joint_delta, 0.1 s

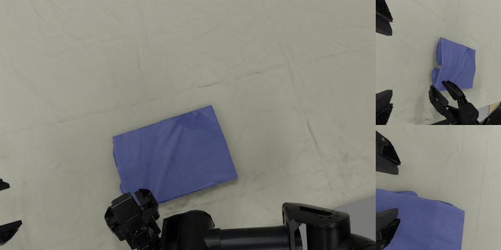R joints -28 -1 83 -82 -67 14 -63, 327 195 41, 62 25 -75, 31 -95 -6, 55. L joints -10 58 -13 -55 24 -25 -86, 366 424 152, 16 -77 -62, -98 -20 0, 82. Camera 210 55 1049, 27 -6 -96, -23 -97 0

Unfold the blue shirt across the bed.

R483502529517480472506499
